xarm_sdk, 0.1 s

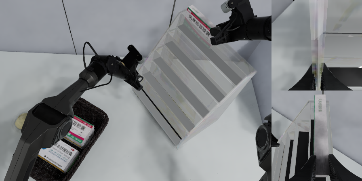R 515 -270 352, 60 41 -68, 56 -83 0, 17. L 521 -43 81, 34 -51 -79, -83 -56 1, 4. Camera -20 -7 897, 50 -3 -86, 1 -100 4
right.set_servo_cartesian([515.4, -270.1, 352.0, 180.0, -46.8, 34.4])
right.set_gripper_position(144)
left.set_servo_cartesian([521.4, -42.7, 81.1, 178.9, -37.8, -55.0])
left.set_gripper_position(34)

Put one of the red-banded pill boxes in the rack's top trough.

right.set_servo_cartesian([517.5, -268.7, 344.5, 179.4, -45.8, 34.4])
right.set_gripper_position(120)
left.set_servo_cartesian([521.6, -42.7, 81.1, 179.0, -37.8, -55.0])
left.set_gripper_position(0)
